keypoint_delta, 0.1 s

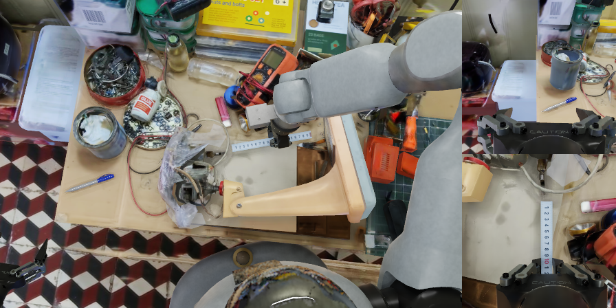R 99 1169 303, -9 100 -2, -18 0 98, 19. L -439 1057 64, 12 58 81, 99 -3 -13, 101. Camera 1234, 0 97 22, 100 0 0

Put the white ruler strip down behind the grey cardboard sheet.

R500501508498500520506500484
